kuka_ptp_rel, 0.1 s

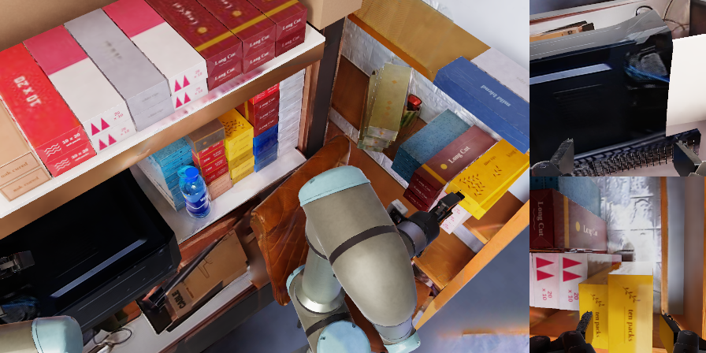R joints -5 -90 161 -239 -72 87, 176 -664 262, 22 -95 -21, 5 -20 98, 62. L joints 73 -126 111 -103 -82 -14, 375 317 423, 47 2 -88, -1 100 2, 88. Camera -128 0 1235, 50 -24 -84, -43 -90 0

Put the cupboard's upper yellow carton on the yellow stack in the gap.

R: PTP_REL {A1 1.78, A2 4.95, A3 -3.14, A4 -3.39, A5 -1.69, A6 0.63}
R: GRIP(68.1)
L: GRIP(87.6)
